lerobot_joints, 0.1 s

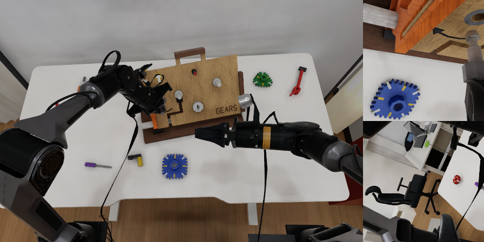R joints 19 85 -35 -77 -63 108, 234 -24 320, 13 97 -20, 39 -23 -89, 39. L joints -22 109 -77 -16 49 -41, 368 103 190, 11 -32 -94, 46 -83 33, 9. Camera 14 -10 873, 41 6 -91, 2 -100 -6
{"right_j1.pos": 18.6, "right_j2.pos": 85.2, "right_j3.pos": -35.4, "right_j4.pos": -77.4, "right_j5.pos": -63.1, "right_j6.pos": 108.3, "right_grip.pos": 39, "left_j1.pos": -22.0, "left_j2.pos": 109.2, "left_j3.pos": -77.4, "left_j4.pos": -16.5, "left_j5.pos": 48.8, "left_j6.pos": -41.0, "left_grip.pos": 9}

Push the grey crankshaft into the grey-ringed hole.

{"right_j1.pos": 18.6, "right_j2.pos": 85.2, "right_j3.pos": -35.4, "right_j4.pos": -77.4, "right_j5.pos": -63.1, "right_j6.pos": 108.3, "right_grip.pos": 40, "left_j1.pos": -21.8, "left_j2.pos": 109.1, "left_j3.pos": -77.7, "left_j4.pos": -17.0, "left_j5.pos": 47.7, "left_j6.pos": -41.1, "left_grip.pos": 0}
